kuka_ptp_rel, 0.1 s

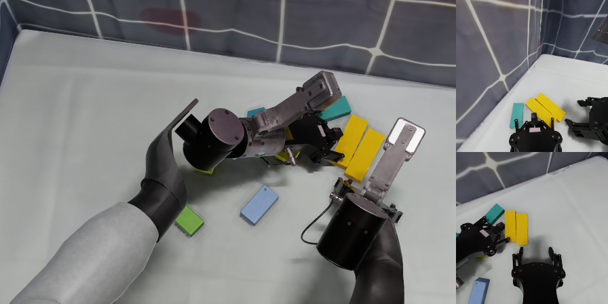R joints 15 -1 -21 -90 62 45 -77, 491 -143 19, 49 -20 -85, -38 -92 0, 69. L joints -47 2 49 -37 -17 13 -35, 592 -79 17, 40 -73 -56, -88 -48 0, 0. Camera 122 20 1068, 36 6 -93, 17 -99 0

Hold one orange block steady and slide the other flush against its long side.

R: GRIP(70.4)
L: PTP_REL {A1 -0.43, A2 0.51, A3 1.62, A4 -0.29, A5 -2.10, A6 -0.10, A7 0.62}
